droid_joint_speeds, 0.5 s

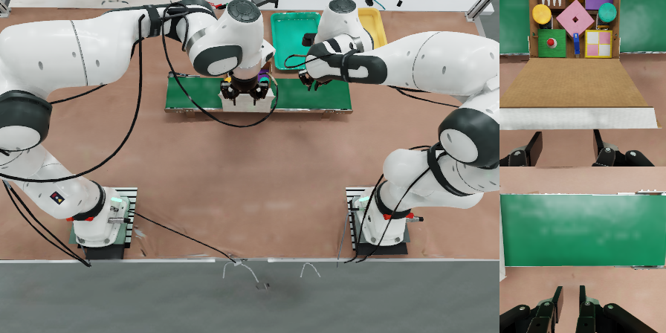R joints -23 -11 56 -137 11 130 25, 398 -263 217, 0 0 -100, 0 -100 0, 22. L joints -40 9 -24 -104 4 113 -65, 273 -11 319, 1 0 -100, -1 -100 0, 60. Camera -224 -12 1124, 33 -2 -95, -1 -100 1

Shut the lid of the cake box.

[0.00, 0.00, 0.00, 0.00, 0.00, 0.00, 0.00, 0.75, 0.07, 0.23, 0.06, 0.31, 0.07, -0.10, 0.12, 0.32]
